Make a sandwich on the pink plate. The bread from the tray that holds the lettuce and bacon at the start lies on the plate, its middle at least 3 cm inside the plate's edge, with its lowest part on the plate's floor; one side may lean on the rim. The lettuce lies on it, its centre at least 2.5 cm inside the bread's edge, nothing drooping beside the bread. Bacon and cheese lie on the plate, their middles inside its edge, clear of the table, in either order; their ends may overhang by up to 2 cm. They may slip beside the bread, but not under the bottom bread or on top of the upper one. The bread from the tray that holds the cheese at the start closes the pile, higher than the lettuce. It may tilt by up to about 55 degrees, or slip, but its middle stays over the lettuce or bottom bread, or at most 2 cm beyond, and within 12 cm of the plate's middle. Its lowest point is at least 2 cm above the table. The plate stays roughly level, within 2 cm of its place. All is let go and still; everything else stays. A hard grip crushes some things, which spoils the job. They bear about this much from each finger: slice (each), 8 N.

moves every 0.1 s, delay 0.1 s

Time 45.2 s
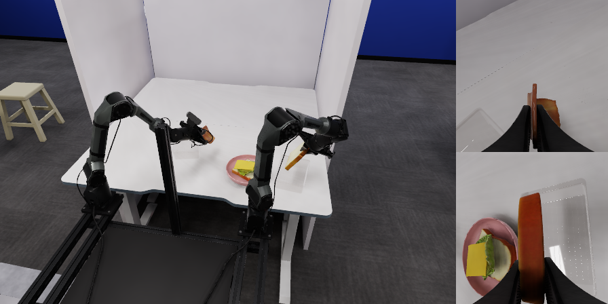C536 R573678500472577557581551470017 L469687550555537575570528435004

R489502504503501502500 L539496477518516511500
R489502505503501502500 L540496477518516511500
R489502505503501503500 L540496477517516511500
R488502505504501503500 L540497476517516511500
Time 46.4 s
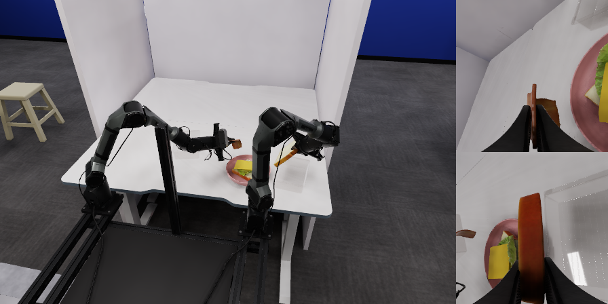C536 R564678501468570564575560472017 L503686528578530556511580441004

R491502504502501502500 L536508474515515512500
R491503504502501502500 L530513478513513510500
R492503504 L525517482511511508500
R493503504502500502500 L517521487507508505500
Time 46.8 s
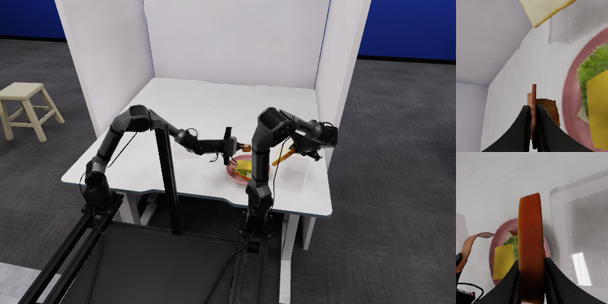C536 R562678502466568565573562472017 L513689521582532548492588454004

R493502503 L512523491505505503500
R492503503502500502500 L508520494502503501500
R490503503502501502500 L507516495
R492503503 L506507496501501497531
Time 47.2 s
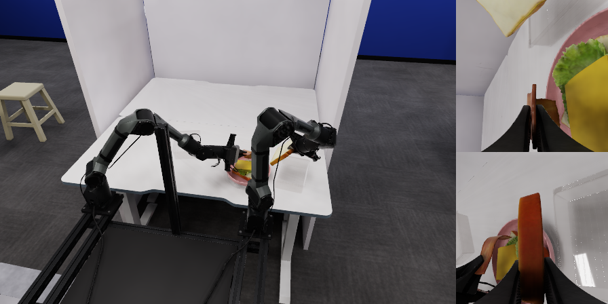C536 R560678502466567566572564473017 L515697519582536545484589458004

R495502503 L506501497501501496531
R498502503 L503498492501501497519
R498502502 L499498486
R498503502 L495499480
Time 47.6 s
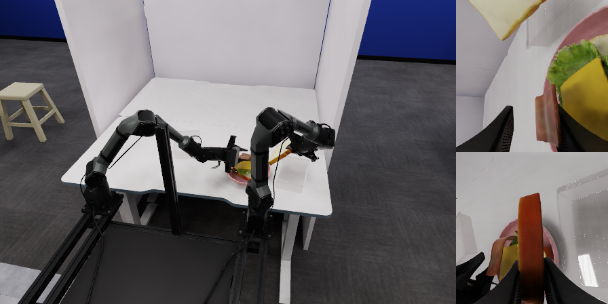C536 R559678502465566567571565473017 L515698519583535544484590459034

R498503502 L492497477
R498502502 L492492477500500497500
R499501501 L492490478500500497500
L492482481500500497500
